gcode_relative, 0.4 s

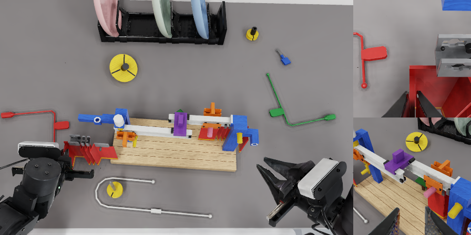R 165 -186 272, 68 63 -39, 64 -76 -12, 20. L 235 241 118, 78 -4 -63, -5 -100 0, 4. Camera -5 9 853, 42 -4 -91, 0 -100 4

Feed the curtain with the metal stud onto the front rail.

T1 G91 G1 X0.0 Y0.0 Z0.0 A0.0 B0.0 C0.0 S19.4
T2 G91 G1 X13.5 Y-4.0 Z-4.7 A0.3 B0.0 C-0.2 S0.0
